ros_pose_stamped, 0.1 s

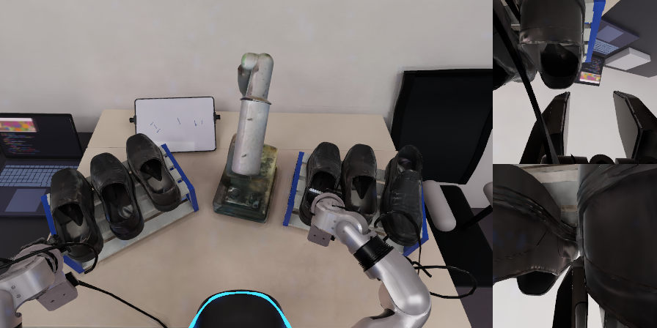R 385 -236 198, 64 -35 -69, 42 91 -7, 6. L 237 384 264, 60 43 -68, -55 84 5, 34. Camera 1 3 837, 61 -3 -79, -2 -100 2
right_pose: {position: {x: 0.3847, y: -0.2360, z: 0.1976}, orientation: {x: 0.182, y: 0.900, z: -0.117, w: 0.379}}
right_gripper: {position: 0.0058}
left_pose: {position: {x: 0.2369, y: 0.3837, z: 0.2642}, orientation: {x: -0.252, y: 0.880, z: 0.137, w: 0.379}}
left_gripper: {position: 0.0344}

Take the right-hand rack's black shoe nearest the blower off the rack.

right_pose: {position: {x: 0.3565, y: -0.2247, z: 0.2262}, orientation: {x: 0.136, y: 0.911, z: -0.088, w: 0.379}}
right_gripper: {position: 0.0000}
left_pose: {position: {x: 0.2370, y: 0.3837, z: 0.2642}, orientation: {x: -0.251, y: 0.880, z: 0.137, w: 0.379}}
left_gripper: {position: 0.0346}
